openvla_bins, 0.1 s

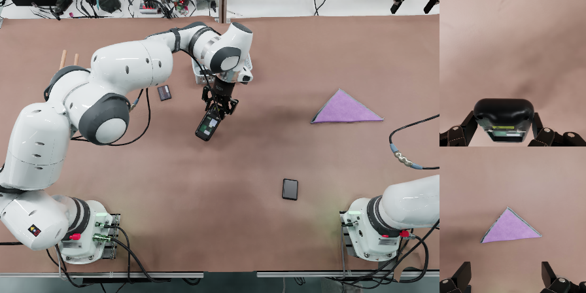R 556 -393 770, 3 45 89, 100 1 -4, 88. L -18 -131 1046, -24 67 70, 86 48 -17, 70. Camera 1036, 0 -35 -94

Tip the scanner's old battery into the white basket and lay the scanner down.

128 128 128 128 128 128 255 124 136 132 121 123 124 85
